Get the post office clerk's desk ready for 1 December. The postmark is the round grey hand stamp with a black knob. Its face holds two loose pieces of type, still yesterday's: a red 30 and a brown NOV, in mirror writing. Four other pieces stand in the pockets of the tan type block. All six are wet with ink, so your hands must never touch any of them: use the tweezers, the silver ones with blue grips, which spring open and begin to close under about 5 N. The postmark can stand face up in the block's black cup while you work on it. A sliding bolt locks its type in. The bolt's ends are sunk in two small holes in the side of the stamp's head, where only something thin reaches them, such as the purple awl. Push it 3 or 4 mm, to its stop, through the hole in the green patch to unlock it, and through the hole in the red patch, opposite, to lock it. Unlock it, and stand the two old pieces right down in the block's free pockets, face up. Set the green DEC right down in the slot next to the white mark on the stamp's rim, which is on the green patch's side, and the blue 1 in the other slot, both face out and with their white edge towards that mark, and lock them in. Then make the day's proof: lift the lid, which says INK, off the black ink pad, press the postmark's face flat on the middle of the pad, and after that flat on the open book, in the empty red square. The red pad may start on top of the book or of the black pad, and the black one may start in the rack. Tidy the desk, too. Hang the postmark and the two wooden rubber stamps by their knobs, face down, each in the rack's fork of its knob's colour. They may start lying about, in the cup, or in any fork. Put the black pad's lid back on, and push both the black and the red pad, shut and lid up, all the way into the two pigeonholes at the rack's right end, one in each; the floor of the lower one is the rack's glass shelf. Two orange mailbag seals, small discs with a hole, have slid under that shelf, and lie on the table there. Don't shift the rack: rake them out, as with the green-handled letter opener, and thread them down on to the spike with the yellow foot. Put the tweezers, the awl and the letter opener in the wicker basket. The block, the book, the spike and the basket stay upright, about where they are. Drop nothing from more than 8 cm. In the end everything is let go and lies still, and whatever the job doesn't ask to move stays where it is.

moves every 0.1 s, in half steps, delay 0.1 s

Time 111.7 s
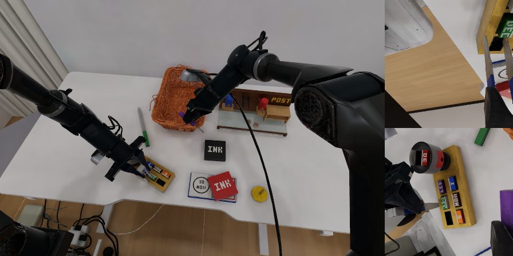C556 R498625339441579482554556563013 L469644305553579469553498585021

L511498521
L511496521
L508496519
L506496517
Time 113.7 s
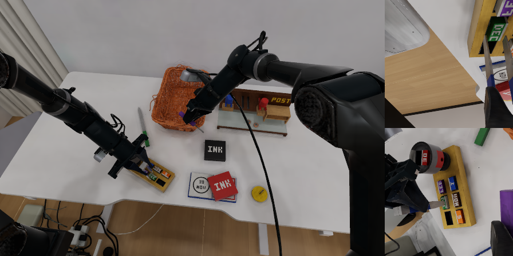C556 R498625339441579482554556563013 L470644308553580470553497585021

L503504506500498504500
L503506506
L500508504
L498508504
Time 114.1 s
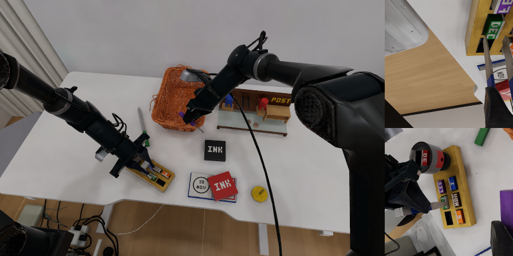C556 R498625339441579482554556563013 L471644308552580470552498585021

L496510502500500504500
L496510502
L496512502
L496512500
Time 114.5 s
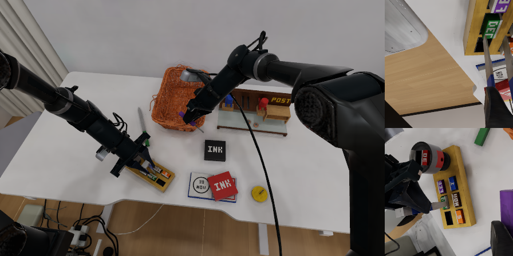C556 R498625339441579482554556563013 L472644309552580471552497585021

L496512500498500504500
L496512500
L496514500
L498514498500500504500
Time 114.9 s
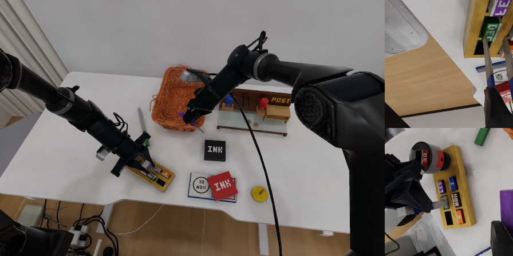C556 R498625339441579482554556563013 L472645309552580470552498585021

L498514498
L498512500
L496510498
L496510498
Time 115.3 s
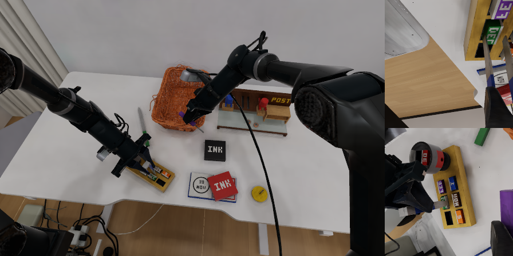C556 R498625339441579482554556563013 L472646309551581470552498585021

L496508500
L498508498
L498506500
L498504500
